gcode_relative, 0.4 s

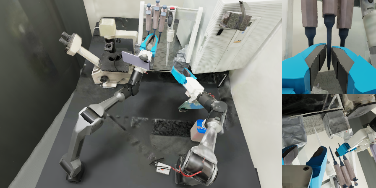R 454 -251 311, 89 35 -29, -25 91 33, 58. L 623 -113 386, 85 -34 39, -37 -93 -1, 7. Camera -167 -42 992, 56 -1 -83, 2 -100 3

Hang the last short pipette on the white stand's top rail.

T1 G91 G1 X0.0 Y0.0 Z0.0 A0.0 B0.0 C0.0 S58.7
T2 G91 G1 X-1.4 Y0.9 Z-5.6 A-0.2 B-0.1 C0.4 S25.9
